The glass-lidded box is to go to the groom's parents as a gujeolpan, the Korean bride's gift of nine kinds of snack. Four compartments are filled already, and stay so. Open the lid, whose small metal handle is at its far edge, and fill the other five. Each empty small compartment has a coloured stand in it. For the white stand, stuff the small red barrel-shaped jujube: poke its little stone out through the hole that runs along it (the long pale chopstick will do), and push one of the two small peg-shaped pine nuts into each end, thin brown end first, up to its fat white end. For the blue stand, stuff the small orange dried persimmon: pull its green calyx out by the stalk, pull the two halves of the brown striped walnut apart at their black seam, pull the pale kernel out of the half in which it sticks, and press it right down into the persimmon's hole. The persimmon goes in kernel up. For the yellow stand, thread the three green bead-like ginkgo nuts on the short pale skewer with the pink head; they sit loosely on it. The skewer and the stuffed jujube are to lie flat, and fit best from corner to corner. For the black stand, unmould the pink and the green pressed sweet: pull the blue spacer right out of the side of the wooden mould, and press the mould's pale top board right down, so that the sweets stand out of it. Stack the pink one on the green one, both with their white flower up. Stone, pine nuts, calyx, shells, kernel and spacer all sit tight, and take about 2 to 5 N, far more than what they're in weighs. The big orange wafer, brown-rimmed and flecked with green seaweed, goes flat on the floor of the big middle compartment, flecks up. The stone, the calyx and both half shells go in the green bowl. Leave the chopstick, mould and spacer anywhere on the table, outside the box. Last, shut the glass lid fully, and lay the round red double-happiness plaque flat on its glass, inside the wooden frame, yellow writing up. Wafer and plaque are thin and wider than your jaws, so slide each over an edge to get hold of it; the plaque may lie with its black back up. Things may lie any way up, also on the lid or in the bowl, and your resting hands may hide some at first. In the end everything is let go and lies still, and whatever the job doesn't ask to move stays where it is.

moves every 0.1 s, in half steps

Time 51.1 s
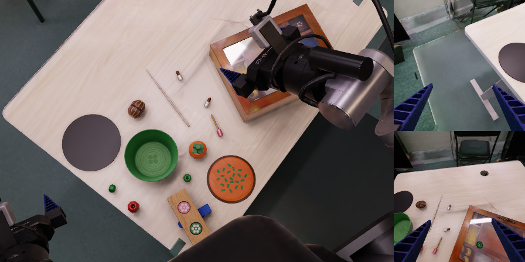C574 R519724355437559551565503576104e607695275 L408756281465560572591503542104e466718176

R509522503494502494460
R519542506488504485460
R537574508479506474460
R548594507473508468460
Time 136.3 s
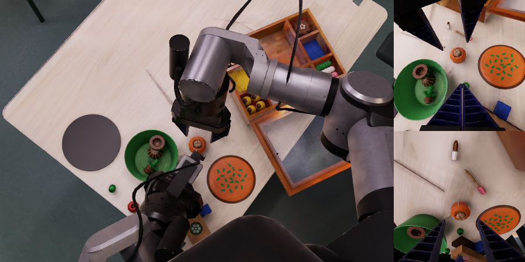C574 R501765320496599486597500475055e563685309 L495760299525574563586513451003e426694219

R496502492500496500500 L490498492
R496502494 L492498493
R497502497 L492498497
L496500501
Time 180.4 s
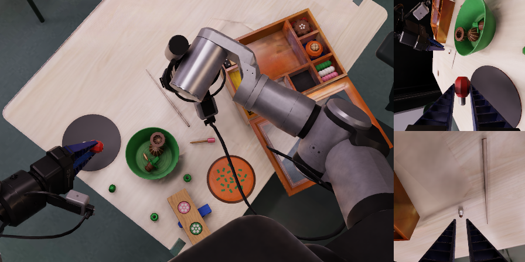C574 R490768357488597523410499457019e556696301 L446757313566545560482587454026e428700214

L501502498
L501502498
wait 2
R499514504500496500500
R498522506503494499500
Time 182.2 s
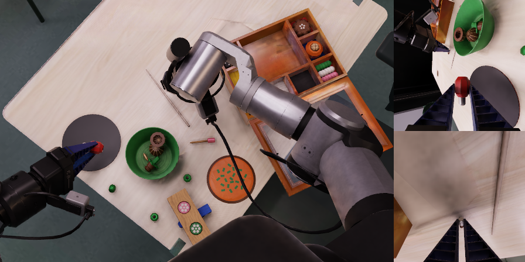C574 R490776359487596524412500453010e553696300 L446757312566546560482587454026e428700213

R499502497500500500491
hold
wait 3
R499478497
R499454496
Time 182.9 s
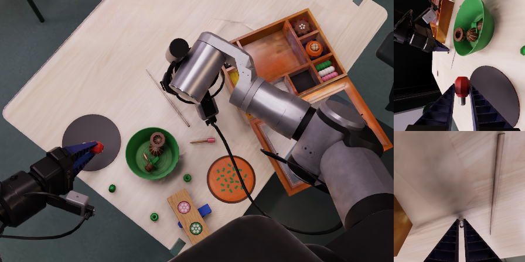C574 R490774358488597523412500453010e554696300 L446757312566546560482587454026e428700213

R480436477499484504491
R461436451496470507491
R444446420494456511491
R436452405494448513491
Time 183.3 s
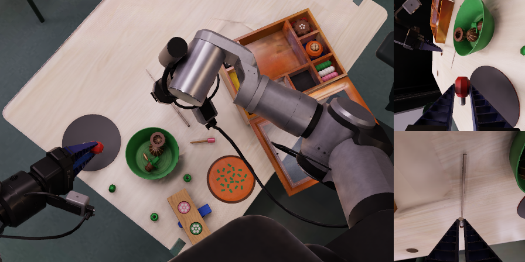C574 R481763345478596515426494433010e558696301 L446757312566546560482587454026e428700213

R436466393493444515491
R439474391494444517491e504520482
R445488387494446517491e502526475
R443494384494446517491
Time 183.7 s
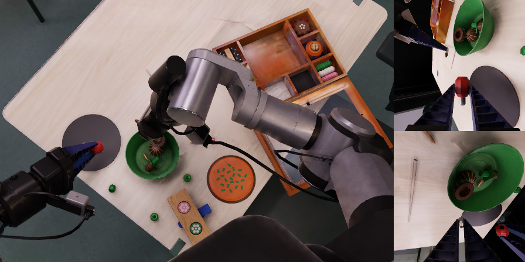C574 R469759322464593499461484409010e558699298 L446757312566546560482587454026e428700213

R449504399497452516491
R454510411495460515491
R454506453497478509491
R452498493499494502491
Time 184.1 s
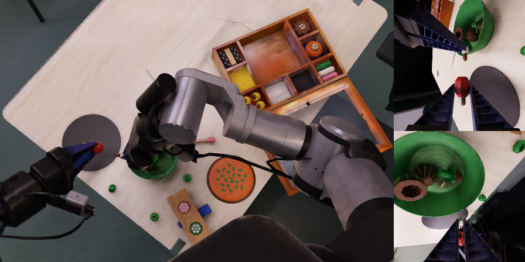C574 R459760307458590487485479403010e555701295 L446757312566546560482587454026e428700213

R470494509
R489496507
R502500507
R500498506
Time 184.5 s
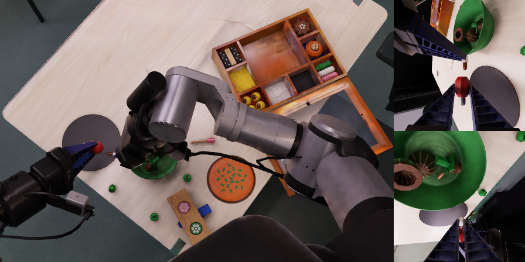C574 R456760308459590487485479403010e552700296 L446757312566546560482587454026e428700213

R500498506
R500498506
R501500504
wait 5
R498500506501500503491
R497500509501500504491
R497502508
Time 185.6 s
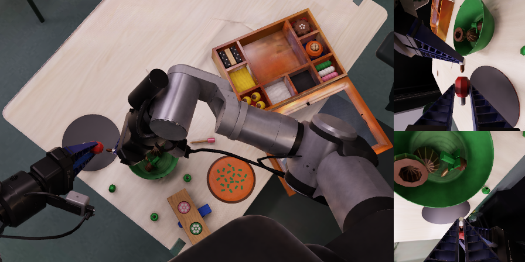C574 R456760309457589488485480403010e552700296 L446757312566546560482587454026e428700213

hold
hold
R497498497
R497498497
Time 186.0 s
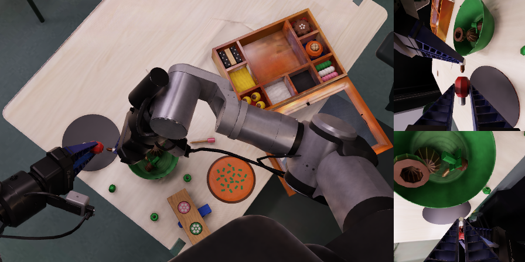C574 R456760310457589488485480403010e552700296 L446757312566546560482587454026e428700213

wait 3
R498500499
R496498499500502500491
hold
hold
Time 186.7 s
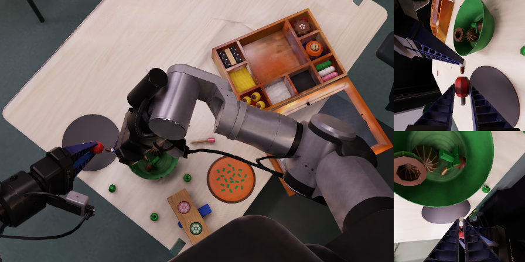C574 R455760309457589488484479403010e551700296 L446757312566546560482587454026e428700213

R492500499
R485498501
R489498503
R491500503
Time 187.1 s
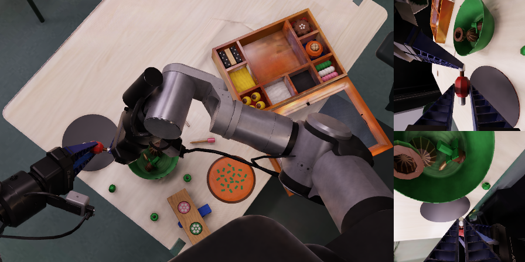C574 R453759310457589488484479403010e549700296 L446757312566546560482587454026e428700213

R489500503
R489500503
R489500503
R487498502
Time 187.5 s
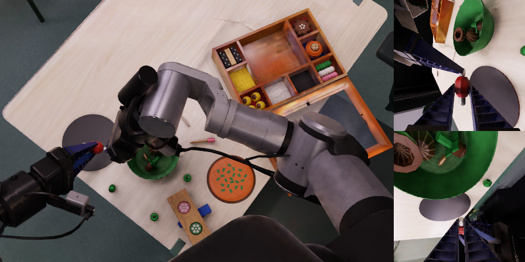C574 R451759310457589488484479403010e547699296 L446757312566546560481587454026e428700213

R487498502
R491498501
R494498500
R496498501 L504498499
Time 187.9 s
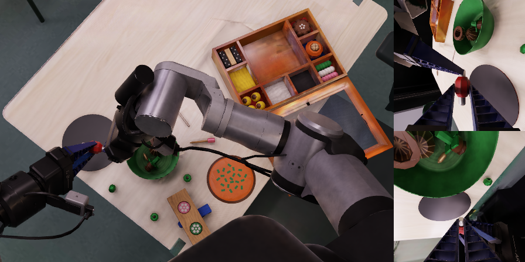C574 R450759310457590488484479403010e546698296 L446758312566546560481587454026e428700213

R496498501 L504498499
R496498501 L504498499
R496498501 L504498499
R496498501 L504498499
R496498501 L504498499
R496498501 L504498499
R496498501 L504498499
R496498501 L504498499
R496498501 L504498499
R496498501 L504498499
R496498501 L504498499
R496498501501500503514 L504498499
R496498501500500500509 L504498499
R498500499500500500506
L496500501
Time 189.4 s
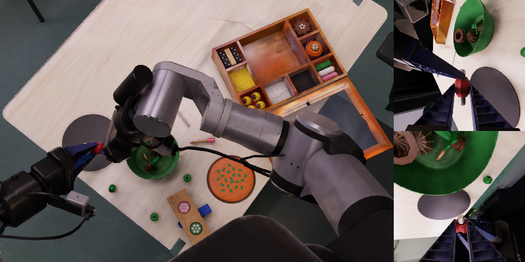C574 R449759310457589488484479403019e545698296 L447757312567546559481587454026e428700213

R529506495 L494498494503514511490
R553508492 L492496485507530523490
R540496532 L488492479510544535490
R513480576 L486494472510550541490
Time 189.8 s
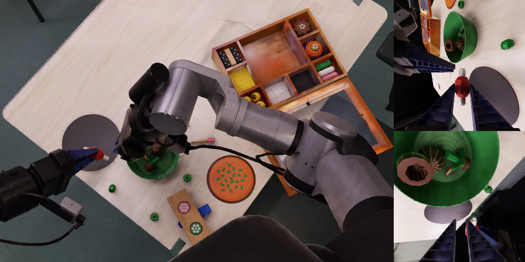C574 R456758313457589487485479403019e551699297 L447757308570555545456583466026e426695219

R496492587 L489490475512554542490
R496520577 L491492476512556542490
R499520540 L493494477512556542490
R500506513 L493496477514556540490
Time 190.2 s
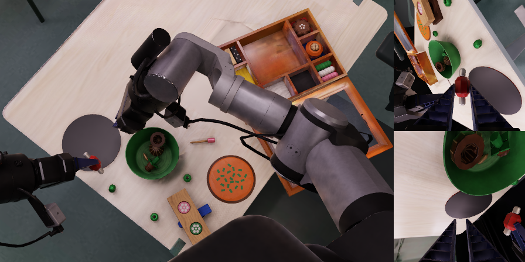C574 R455760326457589488484480403019e546694300 L446757302565573522426567498026e424687225

L497496478515556539490
L498494480515556539490
L500496481515558539490
L502496482515560539490
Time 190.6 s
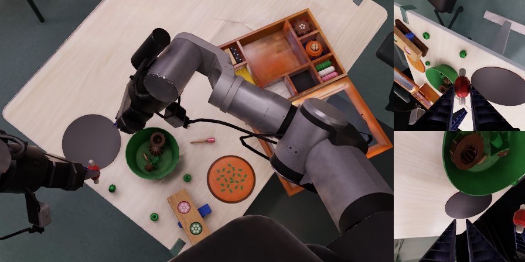C574 R455760326457589488484480403019e546694300 L446757297548587506418543537026e423684227

L504498482513560538490
L505498485513560536490
L507500485513560536490e502502501
L507500485513560536490e503504499
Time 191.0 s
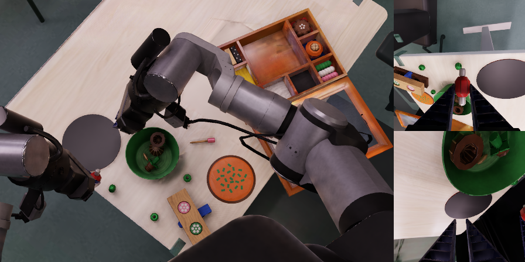C574 R455760325457589488484479403019e546694300 L446757293524597499434517573026e422683228

L519502487514560534490
L515506486513560536490
L514504490511562535490
L516504490511562535490
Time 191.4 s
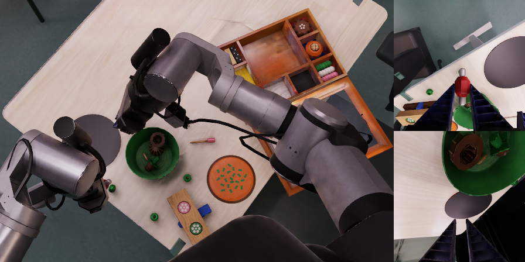C574 R455760325457589488484479403019e546694300 L449759291499600502469497595026e423683229

L520506492512560533490
L524508491510562533490
L525510494510562535490
L529510495511562535490
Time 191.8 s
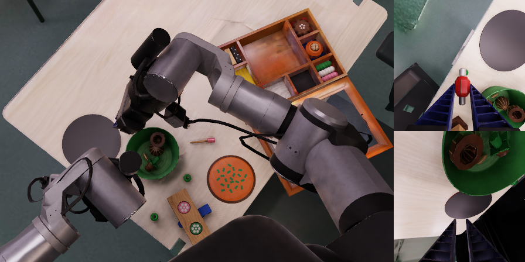C574 R455760325457589488484479403019e546694300 L454761289478596516515488598026e425683231

L532512494510562535490
L532514494510562535490
L535518497510562535490
L539520498508562534490
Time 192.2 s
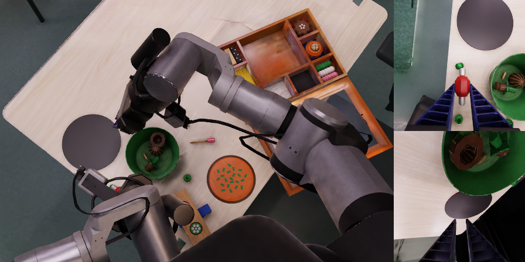C574 R455760325457589488484479403019e546694300 L459764289466588533553489584026e428684233

L534530499507550530490
L525542500505538523490
L511544499502520513490
L503538499501506504490
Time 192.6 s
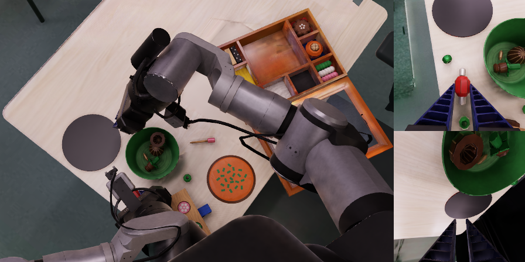C574 R455760325457589488484479403019e546694300 L465772288464581546576497565026e434687236

L497520501500500500514
L497506501500500500510
L497502501500500500508
hold
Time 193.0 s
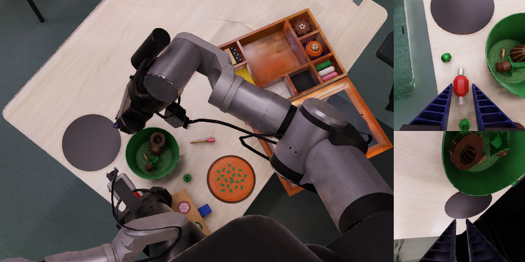C574 R455760325457589488484479403019e546694300 L465774288464581546576497565035e435688235

Le498508493
Le498508493
L496500501
hold
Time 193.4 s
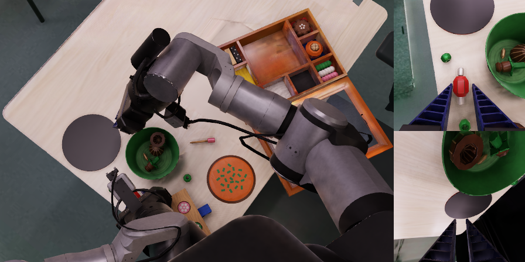C574 R455760325457589488484479403019e546694300 L465774288464581546576497565035e434689235

hold
hold
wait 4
R497484489509484497500 L501492496
R497468476518468496500 L501484496
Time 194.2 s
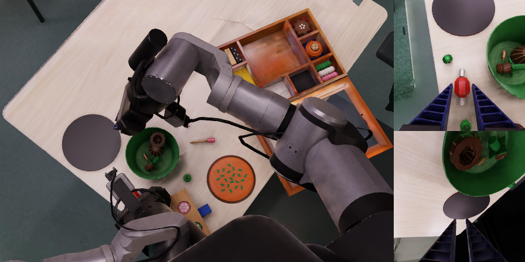C574 R455758324459590488491483402019e545693301 L465773288463581546576498565035e434689235

R493456464529452495521 L508472496
R497456459534444492521 L508464496
R496458454536440493513 L500464494
R499466458534440492500 L489466490
